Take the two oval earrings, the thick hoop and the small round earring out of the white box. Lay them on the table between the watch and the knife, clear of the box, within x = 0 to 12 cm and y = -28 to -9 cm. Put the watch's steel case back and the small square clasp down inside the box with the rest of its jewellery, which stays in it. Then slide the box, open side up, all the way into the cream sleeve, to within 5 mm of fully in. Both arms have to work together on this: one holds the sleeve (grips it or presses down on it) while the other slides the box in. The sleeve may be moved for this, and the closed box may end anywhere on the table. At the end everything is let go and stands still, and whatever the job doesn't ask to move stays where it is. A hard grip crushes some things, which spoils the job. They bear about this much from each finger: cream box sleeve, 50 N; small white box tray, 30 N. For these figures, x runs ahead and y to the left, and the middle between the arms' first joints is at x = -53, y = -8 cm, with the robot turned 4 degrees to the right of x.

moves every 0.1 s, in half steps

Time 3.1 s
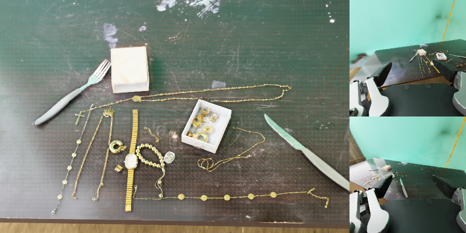C558 R589666340463526589592501539101e618679188 L428669324514526595599500486100e435679168

R486510507494504500460 L513514511494504504460
R471520516486508499460 L529526524486508507460
R449522523482508499460e537502546 L540534534481510509460e410468535
R438524526480508499460e587466561 L546538539479512509460e395456544
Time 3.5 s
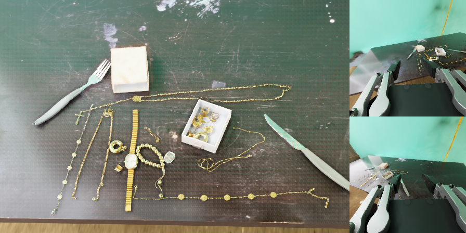C558 R584670344470536588595505531053e623679195 L434674329517537591598503481052e424675173

R437528522478508499460 L546546533477514509460
R437532520478508497467 L544540535479514509472
R437532522478508497482e583456621 L546540539479512511487e377412577
R437530522478506499493e559470630 L544542535479512511500e381398585
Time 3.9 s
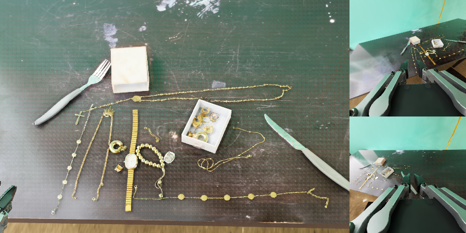C558 R573677349477551583597509521014e639671215 L444683336521552583596505472019e402663187

R440530525478508497500 L544546533477514511500
R442530529478510497500 L542546536477512513500
R440524529480508499500e480516635 L538540536479512513500e435408618
R442526531480510499500e461522628 L540542536479514511500e453420619
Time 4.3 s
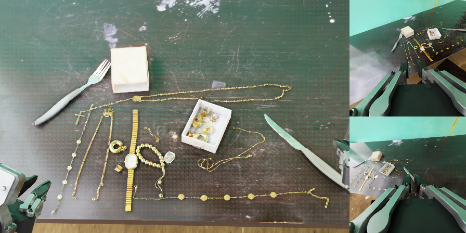C558 R562685354485565574599510511013e638674242 L453692342525566571592506462018e387645209

R442528533478510499500 L536542540479512513500
R442526531480510499500 L536540540479512513500
R446526533480512499500e440506607 L538544542477512515500e492412644
R442532531478512499500e475454621 L537548548473514516500e505392661
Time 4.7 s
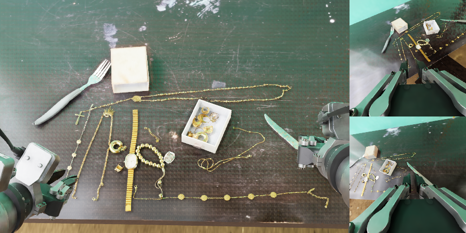C558 R551691359491577564599511501013e626676265 L462700348527575560589504454018e385634231

R450528533480510497500 L537550550473514518500e519390663
R454530531478510495500 L531550556473514520500e536382670
R458532534478512495500e489378620 L525548558473514522500e555384665
R464526538480512493500 L517540555477512521500e566402638
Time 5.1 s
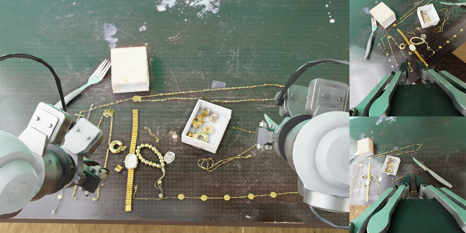C558 R540698365496586550599510491013e623657289 L473710356525587542583503444018e392617259

R458528536478512495500 L513534547483508515500
R452532535478514497500 L518534537483508511500
R460530536480514495500 L520530531485508509500e569448580
R460530532478514497500e433452556 L507516524492504508500
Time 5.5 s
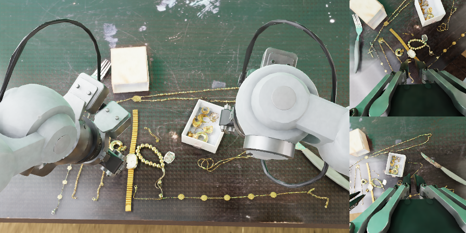C558 R529705370501594535598506481013e611647303 L478716362521593530579501439018e405606277

R464526532480512497500 L495506514
R470522532484510497500 L496504506
R477522523486510497500 L502504504e527460518
R483518517490508497500e460462526 Le531450518
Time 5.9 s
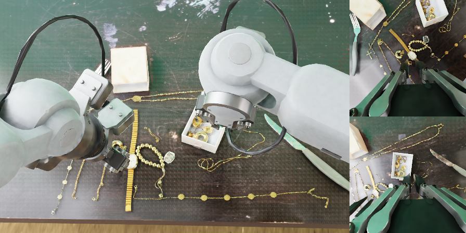C558 R522709374503597524597503474013e598643310 L479717363521593529579501439018e409602280

R485514515492506498500e469458522 L490498503
R491508518494506496500 L490498501
R491508512494504498500 Le522470509
R492508508494504500500 Le529460514
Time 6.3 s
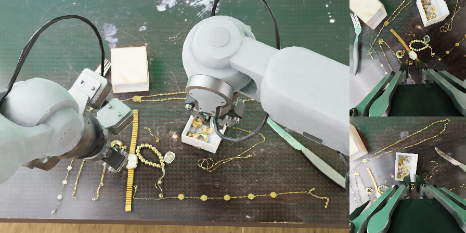C558 R519712376505598519596500471013e593638313 L478717363521593529579501439018e412597282

R494508508494504500500e481480509 L494498502
R494504506e487476509
R497502510 Le529464512
R494504506498502498500 Le539456516
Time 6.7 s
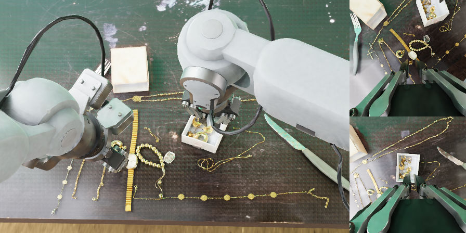C558 R517713377506599516595499470013e590636314 L478717363521593529579501439018e415593283

R494504502 L494498502
L496500502
hold
hold
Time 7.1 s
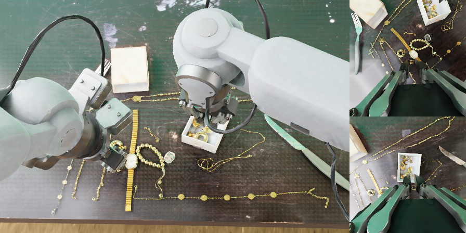C558 R517713378506599516595499469013e589636314 L478717363520594529579502439018e417590284

hold
hold
hold
hold
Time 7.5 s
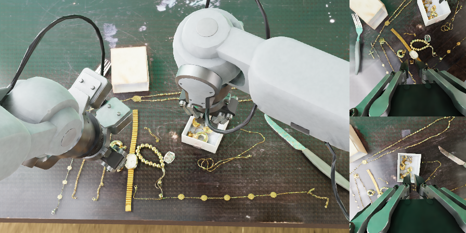C558 R517713378506599516595499469013e589636314 L478717363520594529579502439018e417590284

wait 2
R494504494500498500500 L496500494498492500500
R491508485500496500500 L493500486498484500500
R491520485 L497508486500492500500
R496528494 L502514492e520486509
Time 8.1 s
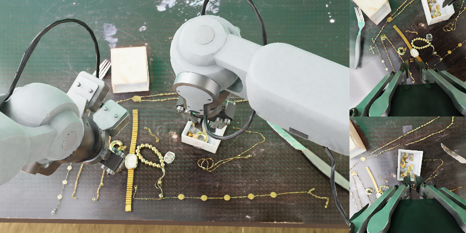C558 R516715376506599516596499471013e589636314 L477718362519593530583501445018e417589283

R498528498 L502514496e527482514
R498522498 L494516498
R498518498 L496514502
R500518500 L498518498
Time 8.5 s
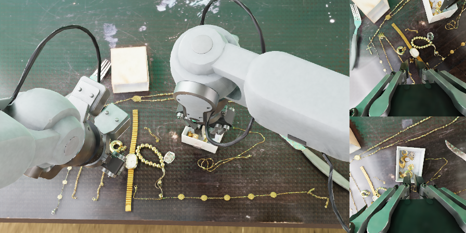C558 R516719376506599516596499471013e588638314 L477720362519593530583502444018e420588285

R498516500 L500518496e515498511
R498516498 L498518496e519496511
R498514498 L496514498
R500512500 L496512498
